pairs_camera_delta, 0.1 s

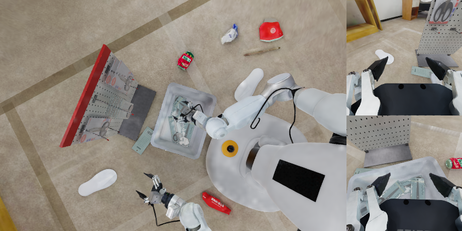R 22 -42 987, -61 -35 71, 55 -84 6, 95. L -168 338 861, -84 -32 44, 37 -93 4, 95. Camera 1184, 0 -4 -100

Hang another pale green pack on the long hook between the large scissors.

R: position x=+19 y=-5 z=+25 rotation rx=-3.2 ry=+5.1 rz=+1.3 grip=+1 | L: position x=+0 y=+0 z=+0 rotation rx=+0.0 ry=+0.0 rz=+0.0 grip=+1
